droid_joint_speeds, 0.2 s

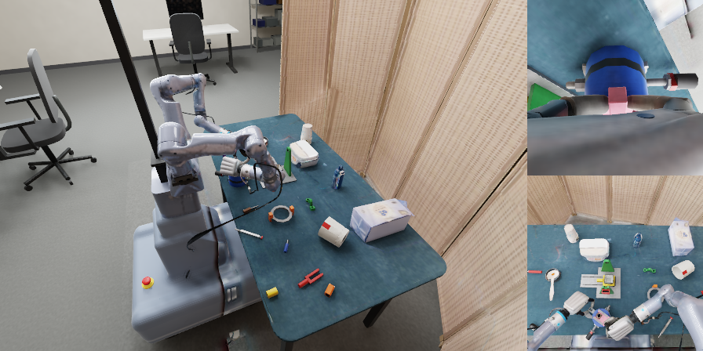R joints 78 -93 -22 -59 -137 87 -30, 216 10 97, 24 41 -88, -83 56 4, 15, tips -6 111 103, -24 130 133, -28 82 82, -48 88 81, -64 89 70. L joints -37 -79 4 -109 71 57 22, 279 113 72, -26 -43 -87, 85 -53 1, 20, tips -17 109 103, -2 127 134, 8 89 66, 27 85 67, 45 85 61. Camera 66 -923 873, 24 73 -65, 95 -32 -1

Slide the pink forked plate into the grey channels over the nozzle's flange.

[-0.01, 0.01, -0.01, 0.03, -0.03, 0.05, 0.00, 0.84, 0.000, 0.000, 0.000, 0.000, 0.000, 0.000, 0.000, 0.000, 0.000, 0.000, 0.000, 0.000, 0.000, 0.000, 0.000, 0.00, 0.00, 0.00, 0.00, 0.00, 0.00, 0.00, 1.00, 0.000, 0.000, 0.000, 0.000, 0.000, 0.000, 0.000, 0.000, 0.000, 0.000, 0.000, 0.000, 0.000, 0.000, 0.000]
